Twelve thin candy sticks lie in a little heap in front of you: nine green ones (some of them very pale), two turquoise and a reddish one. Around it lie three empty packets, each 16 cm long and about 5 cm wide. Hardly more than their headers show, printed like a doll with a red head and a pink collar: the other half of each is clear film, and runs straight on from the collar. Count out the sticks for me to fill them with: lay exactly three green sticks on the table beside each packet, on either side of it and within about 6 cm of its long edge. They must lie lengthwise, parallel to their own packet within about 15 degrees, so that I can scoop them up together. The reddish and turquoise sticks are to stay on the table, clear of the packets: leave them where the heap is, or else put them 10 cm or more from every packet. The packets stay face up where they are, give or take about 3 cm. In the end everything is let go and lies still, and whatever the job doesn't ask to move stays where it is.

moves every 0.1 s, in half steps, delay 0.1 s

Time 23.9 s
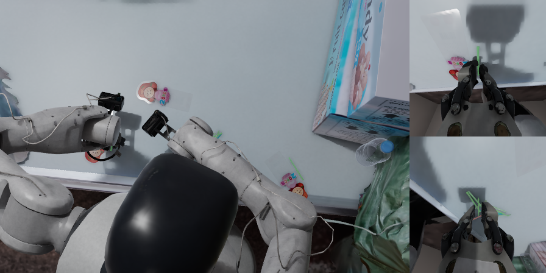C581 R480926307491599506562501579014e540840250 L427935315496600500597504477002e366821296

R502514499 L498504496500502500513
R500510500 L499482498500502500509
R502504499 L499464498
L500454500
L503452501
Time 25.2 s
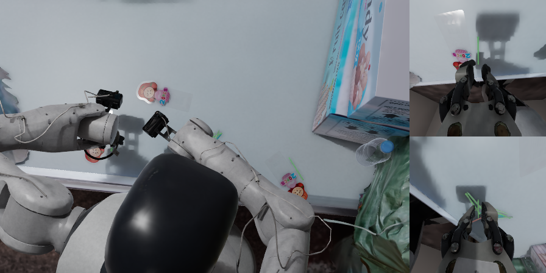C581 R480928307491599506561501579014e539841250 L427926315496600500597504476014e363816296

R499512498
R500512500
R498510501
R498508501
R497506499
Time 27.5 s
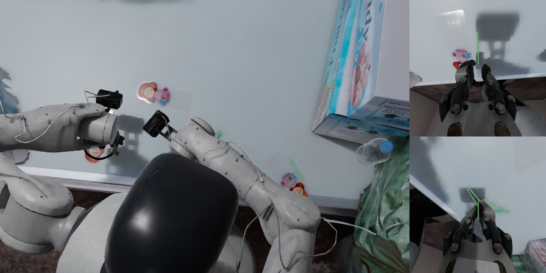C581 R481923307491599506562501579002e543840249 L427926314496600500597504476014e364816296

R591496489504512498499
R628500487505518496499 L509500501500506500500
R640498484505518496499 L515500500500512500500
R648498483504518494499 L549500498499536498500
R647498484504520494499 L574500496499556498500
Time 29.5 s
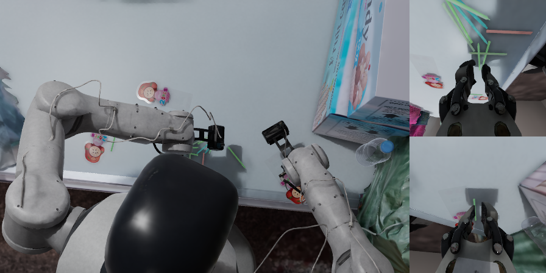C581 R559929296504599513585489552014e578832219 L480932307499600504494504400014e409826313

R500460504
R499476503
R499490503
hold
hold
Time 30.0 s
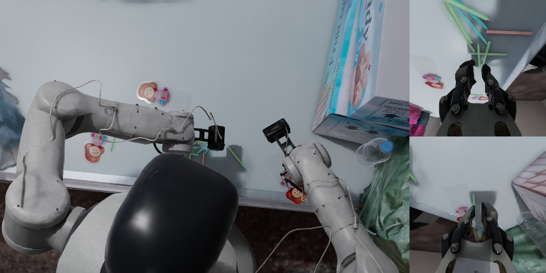C581 R559924296504599514585489552014e580830218 L481932307499600504494504400014e410827313

L499506498498496501500
L500512496498490501500
L500514496500492500500
L501512497
L500512500
L500512500
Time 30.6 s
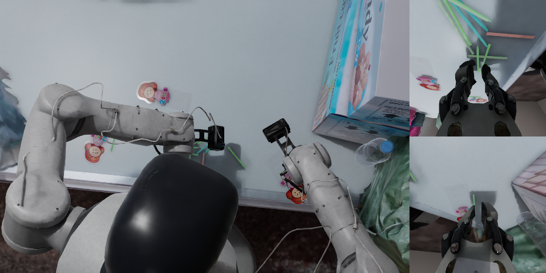C581 R559923296504599514585489552014e580829218 L481935306499600504498504400014e410828312

L500508500
L500506500
L500504500500500500487
L500502500500500500486
L500500500500500500495
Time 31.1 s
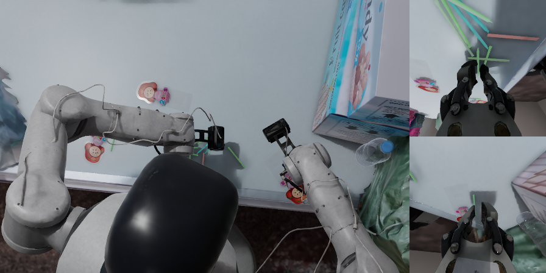C581 R559923296504599514585489552014e580829218 L481937306499600504498504400004e411829311

hold
hold
hold
L500488500
L500476500
L502456504
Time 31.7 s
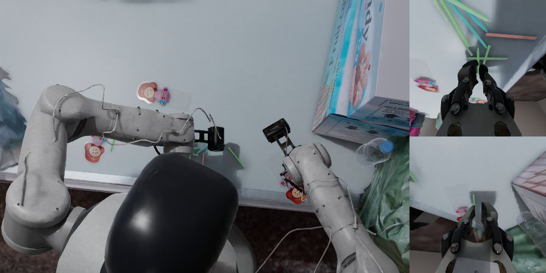C581 R559923296504599514585489552014e580829218 L480936306498600504497504400002e411828312

L502442506
L504460505
L504484505
hold
hold
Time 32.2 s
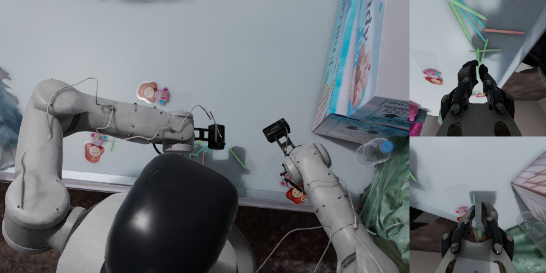C581 R559923296504599514585489552014e580830219 L481928306499600504498504400002e407825314

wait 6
R494500500 L494500500500494500499
R485500500 L486500502500488500499
R449502501494494502500 L455500501500466500499
R415504502490492502500 L431500500497446499499
R386502507488490503500 L408502501497430499499
R376500507486490503500 L398502504498420501499
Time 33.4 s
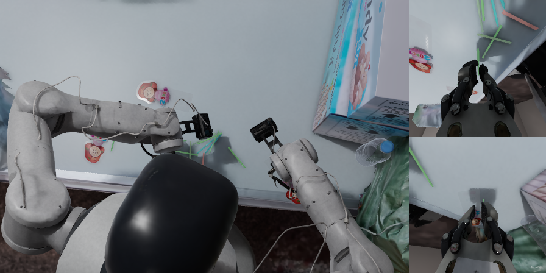C581 R548923296504600509584492554014e576832223 L470927309498600504529504404002e397825311

R373502506486490503500 L391504503498416501499
R377504505486490503500 L393502502500416500499e396498441
R403512505488492503500 L392504500498418501499e403498431
R429520505492494501500 L396508499498420501499
R466526501 L416520501498436501499
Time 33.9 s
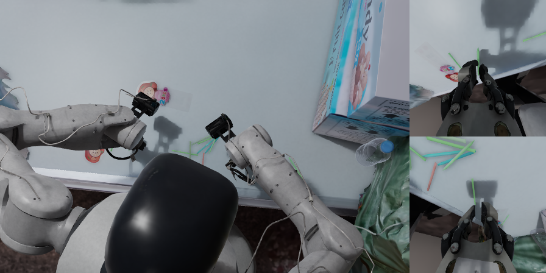C581 R521925298501600498579500561014e563838236 L442927313496600501587503450002e374824300

R484526498 L436530498498454501499
R498522496 L465534499500476500499
R497518497e498494512 L480534497501492502499
R497510499e503490512 L497526497
R502502504 L500518496
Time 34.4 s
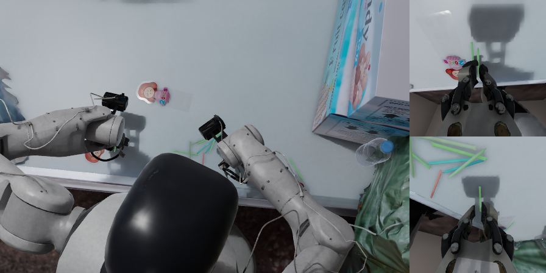C581 R517930298501600496579502561014e560839239 L430934314496600500597504477002e366824292

L501510497500500500514
L500504496500500500513
L498484496500500500509
L498466496
Re506488510 L500458500
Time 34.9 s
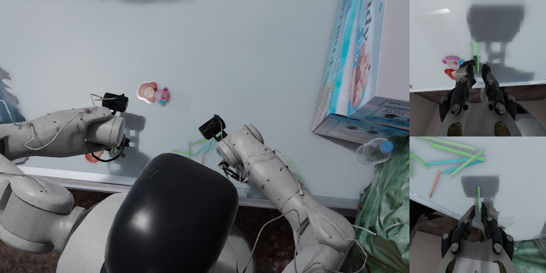C581 R517930298501600497579501561014e560838240 L430933314496600500597504477014e366824292

Re507486512 L503456501e485486495
R504500500 L503474501e491494493
L501494497
L497502497
hold
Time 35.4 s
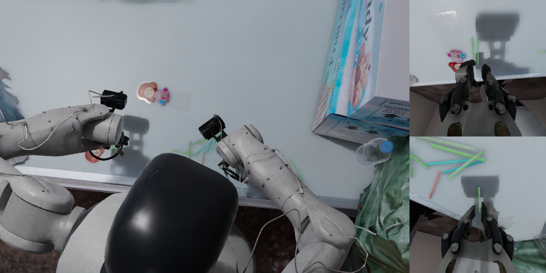C581 R517930298501600497579501562014e560837241 L430926314496600500597504477014e364822291

hold
hold
hold
hold
R503504501
R503510503
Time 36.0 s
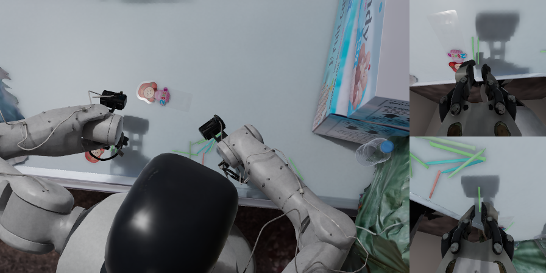C581 R517930298501600497579501562014e560837241 L430927314496600500597504477014e364822291

R505514502500498500500
R502514499
R499514498
R497514499
R497512499
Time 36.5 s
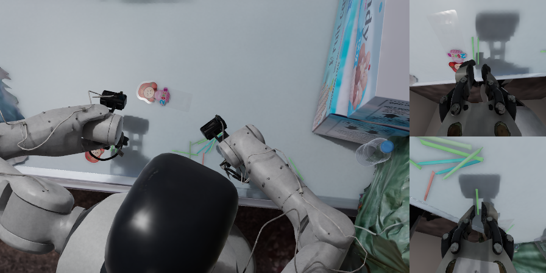C581 R518933298501600497579501562014e560837241 L430927314496600500597504477014e364822291

R499508498
R499506498
R497506499e499494509
R497508499e497494510
R500500500
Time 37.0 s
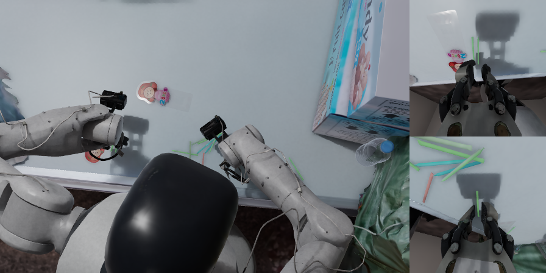C581 R518934298501600497578501562014e559837242 L430927314496600500597504477014e364822291

R500500500
hold
hold
R500502500500500500495
R500504500500500500495
R500502500500500500489
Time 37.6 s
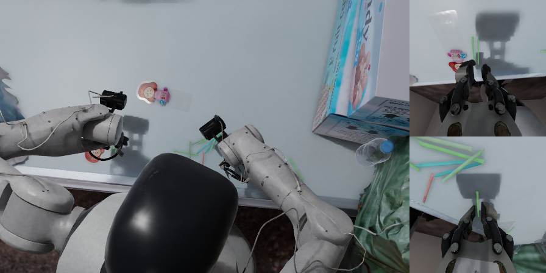C581 R518934299501600497578501562010e559836242 L430927314496600500597504477014e364822291

R499502498500500500492
hold
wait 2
R500488500
R500474500
R501454502
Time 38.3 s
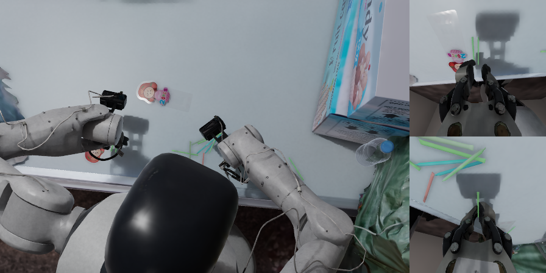C581 R518933298501600497578501562002e560836242 L430927314496600500597504477014e364822291

R500442504
R500462504
R500486504
hold
hold
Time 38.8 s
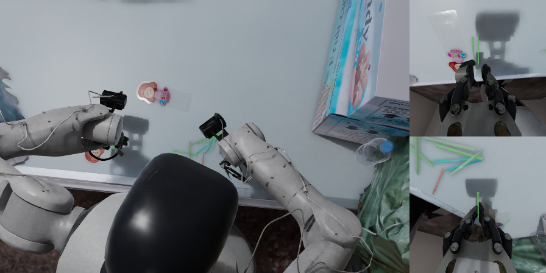C581 R518925298501600497578501562002e564833242 L430927314496600500597504477014e364822292

hold
R508496499 L504500498500506500500
R516496498 L507500497500512500500
R553496493503504497499 L524500495500536500500
R585496487504506494499 L539498491500556500500
R618498482505508491499 L553498487499572498500
R628498481505510491499 L558498488500582500500
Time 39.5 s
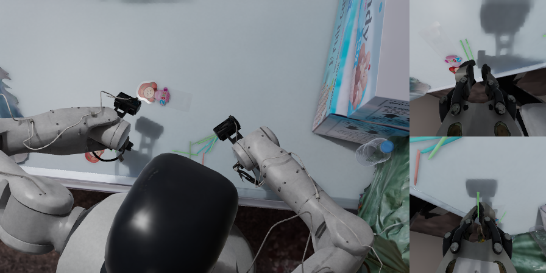C581 R530925296504600499580498560002e570831237 L436927312496600501585504448014e368822296

R634500478505510491499 L560498489500586500500
R629502478505508491499 L562498488500584500500e547518526
R601514483503506492499 L558498489500584500500e548518522
R575524489502506495499 L560498484499584498500
R538530493 L560498489502584499500
